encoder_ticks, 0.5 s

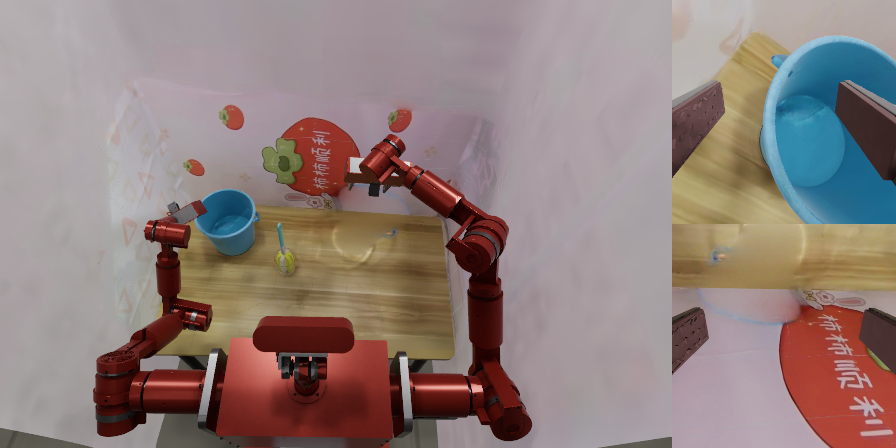R joints -124 -100 144 -56 -35 -77 51, 563 -141 391, 37 9 -92, -1 100 10, 94. L joints -127 -93 100 -115 6 110 -38, 573 417 218, 68 4 -73, 39 -86 32, 67. Camera -159 -37 1264, 56 -1 -83, 1 -100 2
642,905,3688,1414,1655,1174,2629,94,606,994,3185,738,2118,3300,1614,67

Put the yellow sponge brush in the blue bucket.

642,905,3688,1414,1655,1174,2629,94,597,1015,3202,730,1985,3273,1722,68
